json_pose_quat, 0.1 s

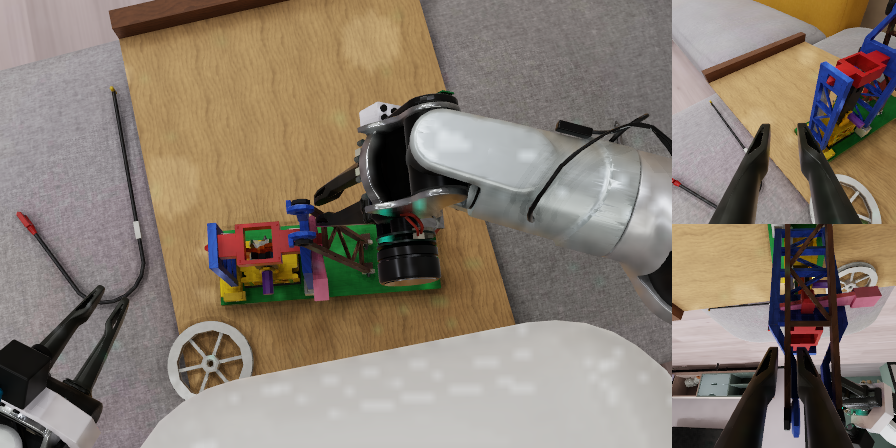R 292 3 204, 6 57 -82, -99 12 0, 12. L 253 195 174, 75 -57 -34, -60 -80 0, 18. Camera 163 17 781, 19 -4 -98, -20 -98 0
{"right": {"position": [0.292, 0.003, 0.204], "rotation": [0.222, -0.634, 0.713, 0.201], "gripper": 0.012}, "left": {"position": [0.253, 0.195, 0.174], "rotation": [0.183, 0.775, -0.261, 0.546], "gripper": 0.018}}

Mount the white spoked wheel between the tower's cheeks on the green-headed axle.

{"right": {"position": [0.292, 0.001, 0.203], "rotation": [0.218, -0.634, 0.715, 0.197], "gripper": 0.018}, "left": {"position": [0.254, 0.195, 0.174]}}
